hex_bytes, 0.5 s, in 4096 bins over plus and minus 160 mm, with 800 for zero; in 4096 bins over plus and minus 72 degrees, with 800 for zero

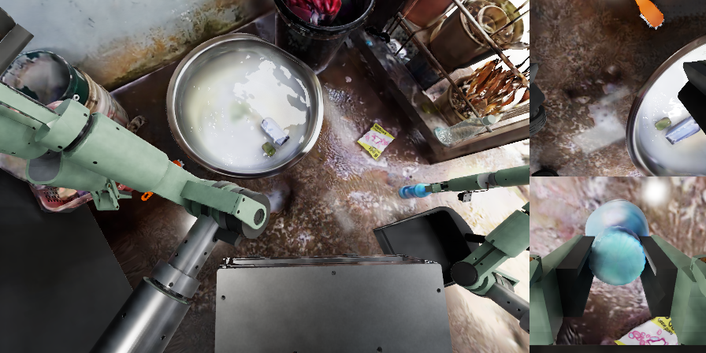R 656 739 95, 0 100 1, -99 0 -14, 27. L -252 495 85, 3 100 -2, -3 2 100, 75. Camera 896, 8 98 17, 100 -8 0

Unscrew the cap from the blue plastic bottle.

7DE82E72A800800800FFF800800800800800800000
